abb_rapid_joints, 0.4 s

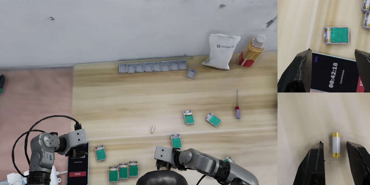R joints -34 -45 45 -36 37 65 15, 192 -31 12, 14 53 -83, 96 -28 -1, 25. L joints -15 91 -11 4 -33 8 -75, 237 245 107, 11 -55 -83, -98 -22 2, 50. Camera 40 53 1021, 40 -1 -92, -5 -100 -1
T_ROB_R: MoveAbsJ [-34.0,-45.2,44.9,-36.3,36.6,65.4,15.5], vmax, fine, tool0;
T_ROB_R: g_MoveTo 24.9;
T_ROB_L: MoveAbsJ [-15.5,91.2,-10.7,3.7,-33.2,7.7,-75.4], vmax, fine, tool0;
T_ROB_L: g_MoveTo 49.5;

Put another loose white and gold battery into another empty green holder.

T_ROB_R: MoveAbsJ [-33.6,-45.6,45.7,-35.5,35.6,63.3,15.8], vmax, fine, tool0;
T_ROB_R: g_MoveTo 0.0;
T_ROB_L: g_MoveTo 49.8;
